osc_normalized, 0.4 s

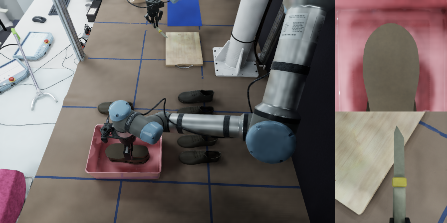R 514 -234 98, -14 22 -97, 84 54 0, 17. L 565 678 89, -1 0 -100, 2 -100 0, 87. Camera 382 1123 1031, 2 -57 -82, -100 -3 -1

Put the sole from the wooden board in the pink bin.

[0.000, 0.000, 0.000, 0.000, 0.000, 0.000, 0.99, -0.001, -0.003, 0.021, 0.000, 0.000, 0.000, -1.00]
